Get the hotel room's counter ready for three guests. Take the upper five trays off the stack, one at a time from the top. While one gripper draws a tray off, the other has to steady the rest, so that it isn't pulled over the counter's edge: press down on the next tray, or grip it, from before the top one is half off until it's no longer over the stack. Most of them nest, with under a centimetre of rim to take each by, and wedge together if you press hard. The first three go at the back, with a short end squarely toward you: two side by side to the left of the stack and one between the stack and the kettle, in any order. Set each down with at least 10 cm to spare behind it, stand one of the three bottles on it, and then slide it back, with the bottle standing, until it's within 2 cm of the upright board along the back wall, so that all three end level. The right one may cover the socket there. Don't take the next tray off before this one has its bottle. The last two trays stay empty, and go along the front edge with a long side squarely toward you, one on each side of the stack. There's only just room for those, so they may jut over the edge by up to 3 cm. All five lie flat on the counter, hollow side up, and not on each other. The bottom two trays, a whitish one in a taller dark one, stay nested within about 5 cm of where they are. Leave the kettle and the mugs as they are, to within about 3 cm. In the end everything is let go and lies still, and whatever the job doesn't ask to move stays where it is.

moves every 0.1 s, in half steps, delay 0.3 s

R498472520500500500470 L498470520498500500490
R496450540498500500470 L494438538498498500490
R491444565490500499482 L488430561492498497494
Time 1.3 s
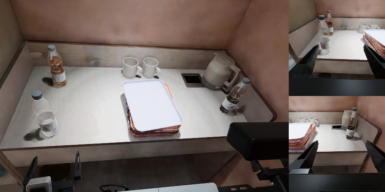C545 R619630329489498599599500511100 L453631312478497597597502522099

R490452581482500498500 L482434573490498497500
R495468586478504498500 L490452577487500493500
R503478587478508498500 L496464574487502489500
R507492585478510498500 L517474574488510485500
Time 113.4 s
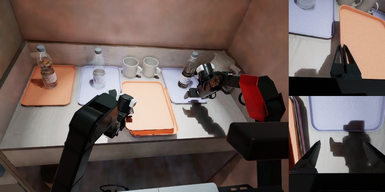C545 R582660414492589545599503512090 L495660393502549587594470514001

R463460468504498502500 L482490498
R459454466504500502500 L482488498
R450446459504500500500 L476488498
R459460468 L482486500
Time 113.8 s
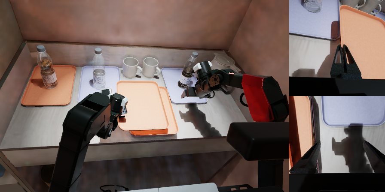C545 R575652408491588546599504511090 L488660392503549587594470514001

R459460468504496502500 L498488500
R458458463504498502500 L510490501
R452450459506500501500 L512490501
R461460468 L512490501
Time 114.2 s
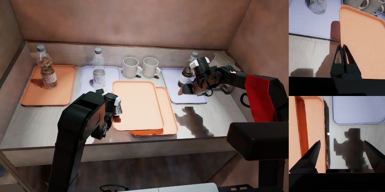C545 R568644403490587549599505511090 L483660391502549587594470514001

R465466470502496500500 L512490501
R469470471500500500500 L508492503
R469470473502500500500 L506494503
R469476473 L504496502
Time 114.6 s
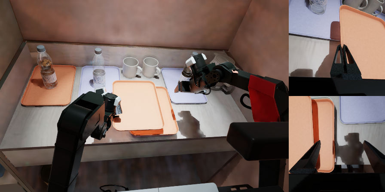C545 R562636398489585552599506510090 L484659391503548588594469513001

R478486478
R484490482500498500500
R486492484
R488494485
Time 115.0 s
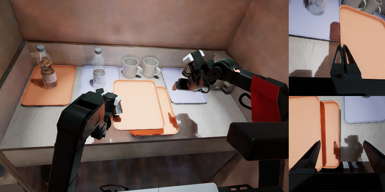C545 R557630395489583554599507510090 L484658392504548588594469513001

R487494487
R489496487500500498500
R489500487
R489500485
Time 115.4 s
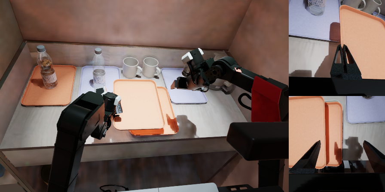C545 R555627393488583555599508510090 L484658392504547588594469512001

R493502489
R499506492
R501510494
R501510492
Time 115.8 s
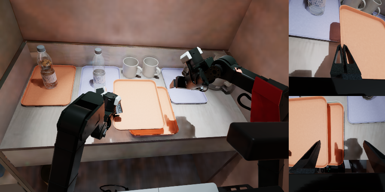C545 R553626392488582556599508510090 L484658392504547588594469512001

R501510492
R501510492
R500506496
R500504498
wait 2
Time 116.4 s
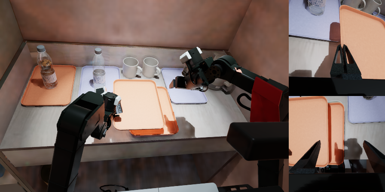C545 R553626391488582555599507510090 L484658392504547588594469512001

hold
hold
R504524502495500506460
R507548507491498509460
R515566508487498509460
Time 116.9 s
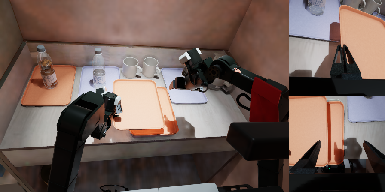C545 R553627391488583555599507510090 L484658392504547588594469512001

R521566512487500509461
R521564512487500509473
R521564512487500509488
R521566514487500509500
